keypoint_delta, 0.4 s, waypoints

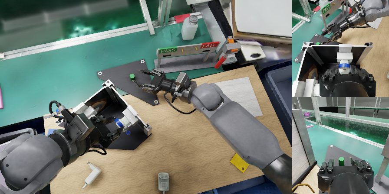R -36 710 303, -80 42 43, 47 -1 88, 49. L -89 609 94, 41 84 36, 67 -1 -74, 34. Camera 768, 0 96 29, 100 0 0

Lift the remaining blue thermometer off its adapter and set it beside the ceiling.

R500500500498500496502500504 L451387497495500505503500494
